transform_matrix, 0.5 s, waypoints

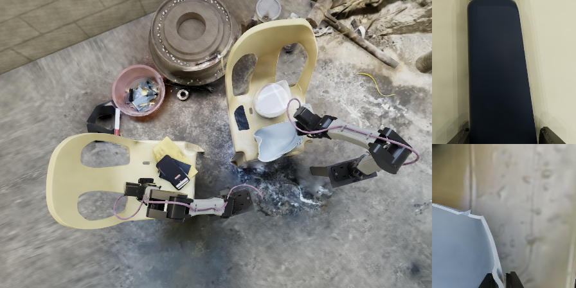R 248 -125 96, 17 2 -98, -8 -100 -3, 5. L 165 671 -1, 13 34 -93, 95 -31 2, 37. Camera 171 303 1388, 8 -2 -100, -26 -97 0
right matrix: 0.981 -0.082 0.175 0.248 -0.087 -0.996 0.020 -0.125 0.172 -0.035 -0.984 0.096; gripper: 0.005
left matrix: 0.282 0.951 0.127 0.165 0.888 -0.309 0.341 0.671 0.364 0.017 -0.931 -0.001; gripper: 0.037

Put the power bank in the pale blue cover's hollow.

right matrix: 0.981 -0.077 0.177 0.249 -0.086 -0.996 0.040 -0.123 0.173 -0.054 -0.983 0.098; gripper: 0.000
left matrix: 0.294 0.947 0.126 0.176 0.873 -0.320 0.367 0.667 0.388 0.002 -0.922 0.072; gripper: 0.020
